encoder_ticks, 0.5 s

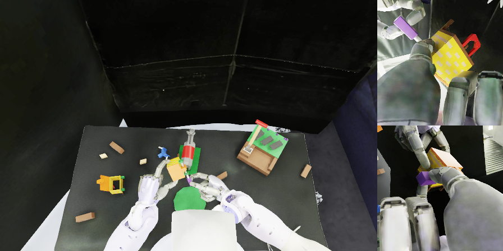R joints 24 -50 40 118 -30 -16 -16, 384 13 230, 7 98 20, -67 -10 73, 12, tips -36 -93 190, -34 -110 190, -18 -81 94, 4 -77 91, 19 -89 78. L joints 1 -35 60 112 -124 -40 -2, 425 90 249, 64 -76 -15, 68 45 58, 66, tips -52 65 198, -52 145 197, -19 77 97, 5 76 97, 19 85 80. Camera 75 38 1285, 47 -2 -88, -2 -100 1
2325,1475,2502,3391,1710,1866,1870,12,-36,-93,190,-34,-110,190,-18,-81,94,4,-77,91,19,-89,78,2062,1647,2731,3323,640,1598,2021,66,-52,65,198,-52,145,197,-19,77,97,5,76,97,19,85,80

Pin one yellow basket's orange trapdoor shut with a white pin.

2368,1507,2507,3380,1715,1854,1825,0,-36,-93,190,-34,-110,190,-18,-81,94,4,-77,91,19,-89,78,2062,1646,2730,3323,640,1598,2021,48,-52,65,198,-52,145,197,-19,77,97,5,76,97,19,85,80
